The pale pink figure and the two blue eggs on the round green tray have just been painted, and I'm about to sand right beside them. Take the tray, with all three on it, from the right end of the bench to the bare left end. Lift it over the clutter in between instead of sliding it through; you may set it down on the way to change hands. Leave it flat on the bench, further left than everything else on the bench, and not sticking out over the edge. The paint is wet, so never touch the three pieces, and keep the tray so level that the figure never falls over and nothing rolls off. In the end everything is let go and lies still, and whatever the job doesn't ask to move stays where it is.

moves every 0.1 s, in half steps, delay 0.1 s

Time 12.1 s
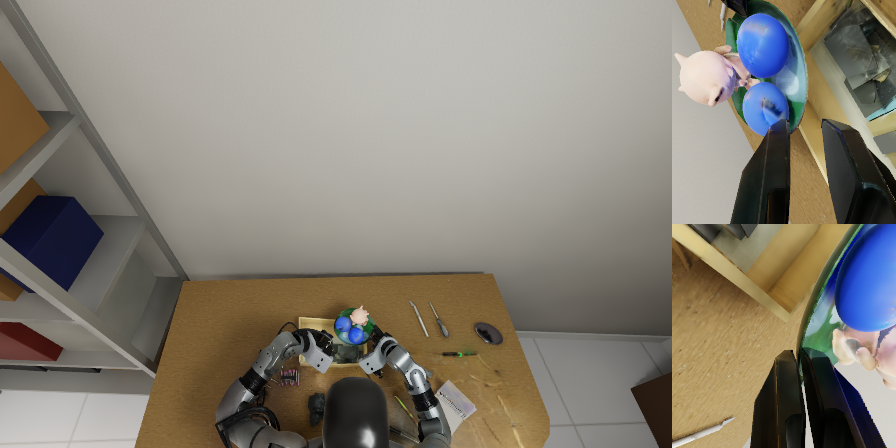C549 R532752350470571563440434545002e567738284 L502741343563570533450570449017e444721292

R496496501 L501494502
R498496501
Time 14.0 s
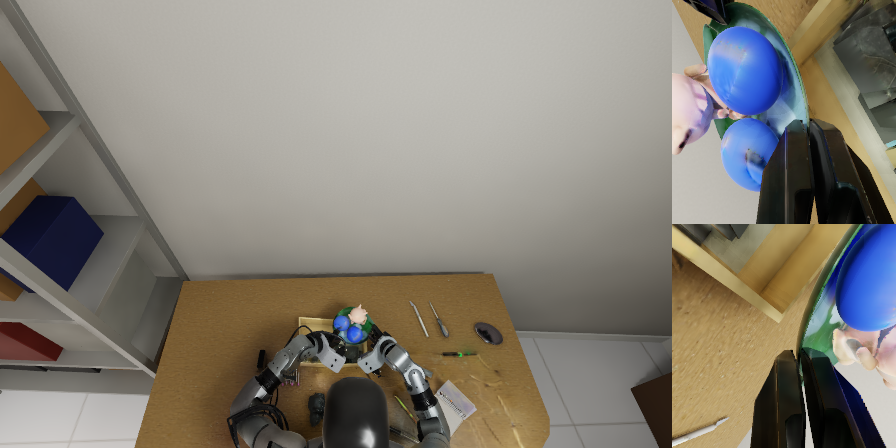C549 R532751350470571564440434545002e567738284 L510752347561570537450571450003e450728295

L500504498
hold
hold
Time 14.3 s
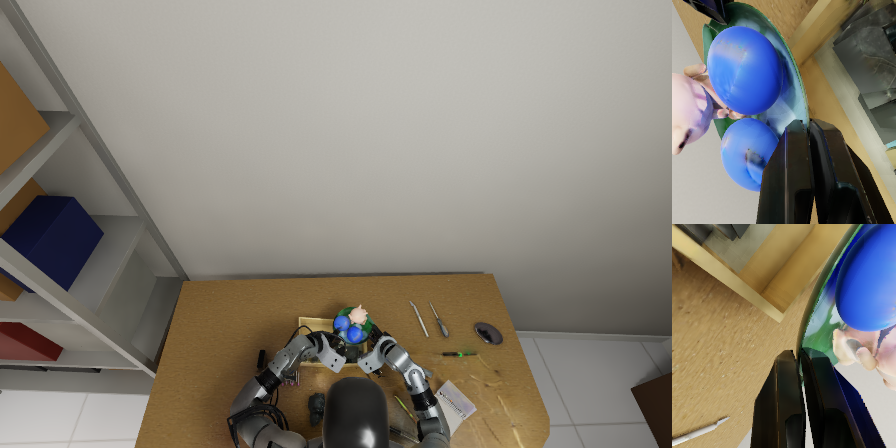C549 R532751350470571564440434545002e567738284 L510752347561570537450571450003e450728295

hold
hold
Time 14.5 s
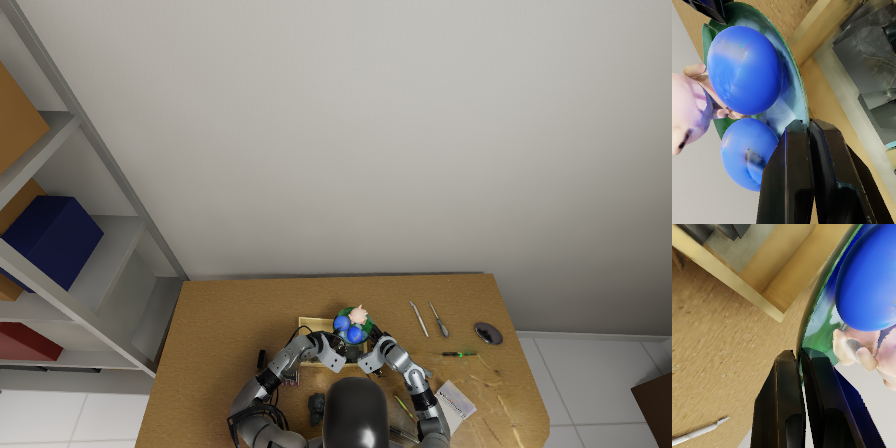C549 R532751350470571564440434545002e567738284 L510752347561570538450571450003e450728295

R500500500500498502514
R500502498500498502513
R502504499500500500510
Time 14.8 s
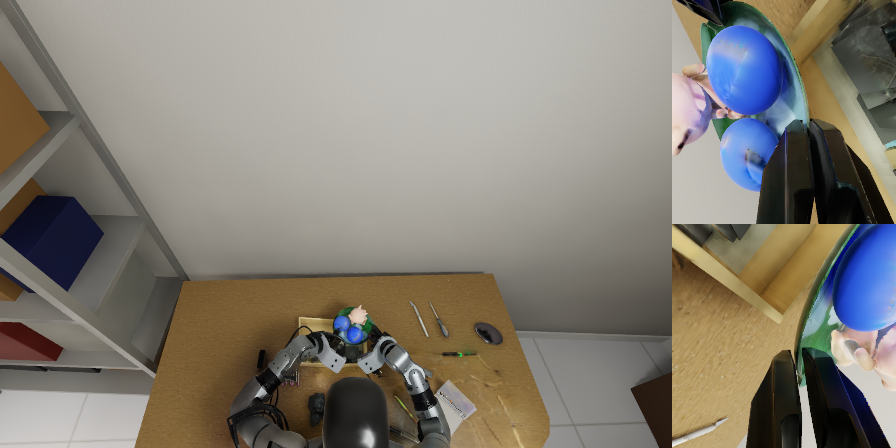C549 R531751350468570564440433543014e567738284 L510752346561570537449570450003e450728295

R508506500
R516494487
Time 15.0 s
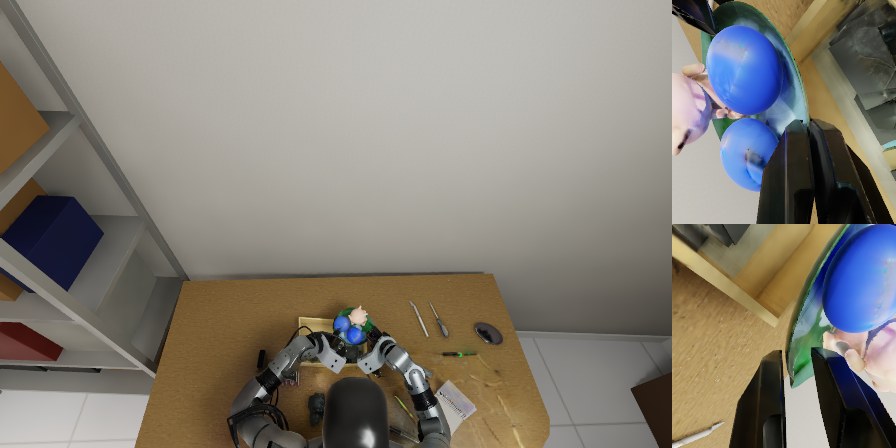C549 R531751350468570564440433543014e567738284 L510752346561570537449570450003e450728295

R520482476
R531470467496504499506 L498496501
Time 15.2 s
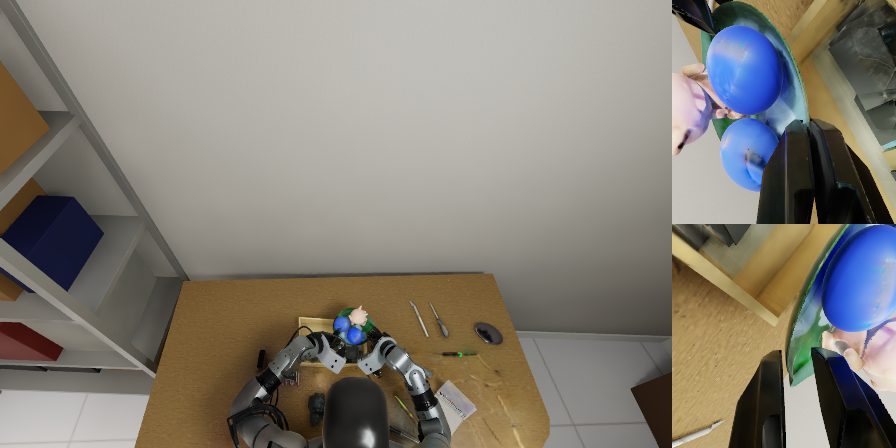C549 R532748348468570564439433542015e568738283 L510752346561570537449570450003e450728295

R538466464496504499506 L494496500500498500499
R551474476496504499526e551478484 L484496500500494500499
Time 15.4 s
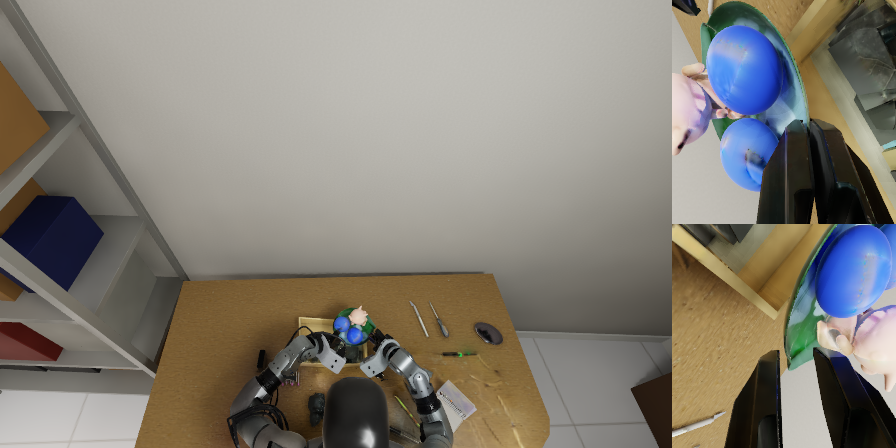C549 R534746346468570564439433543019e570737282 L509752346560570537449570450003e450728295

R561484487498504500523e560470482 L478496499500490502499
R569494497496504499536 L468494496500486502499
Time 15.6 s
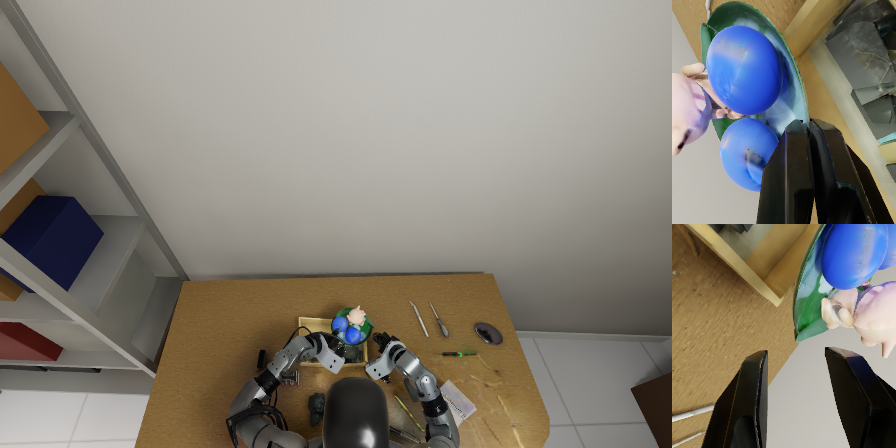C549 R540743344469570565439433542046e576734281 L506753346558571539450569448003e448727293

R563496497495502503525 L464492495500484500499
R562496501496504501530 L452492494500478500499
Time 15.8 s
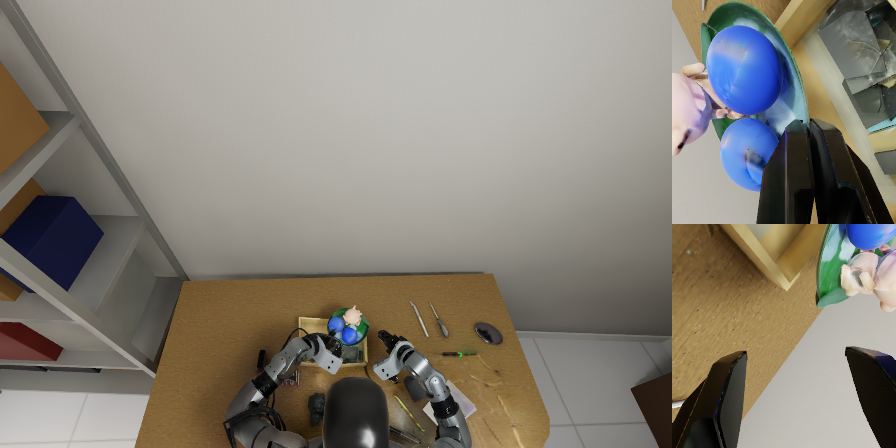C549 R543742344468570564439433542063e579733279 L504753346556572541451569446003e447727292

R557500502496506499518 L446492493500476498499
R539502502498506500510e526480488 L435490494503472497499
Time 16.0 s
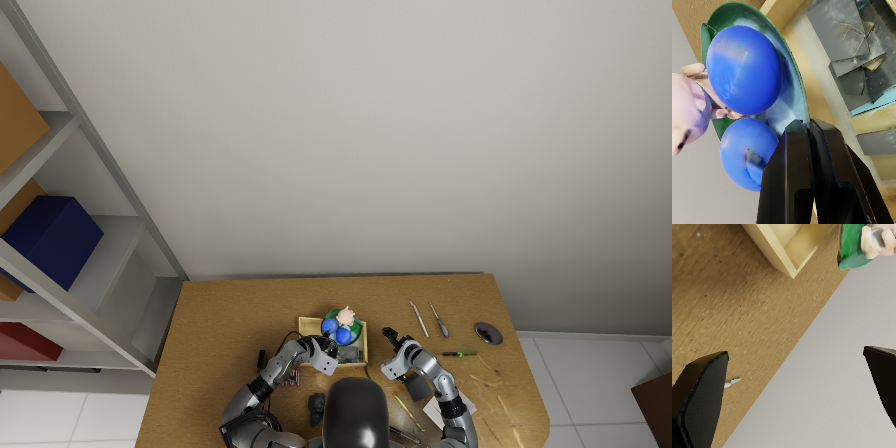C549 R548741344468569564439433542080e582731278 L497753344551573545456568441003e444726287

R527504501496506499500e521482491 L429488495503470497499
R518508501496506499500 L420486496505466497499
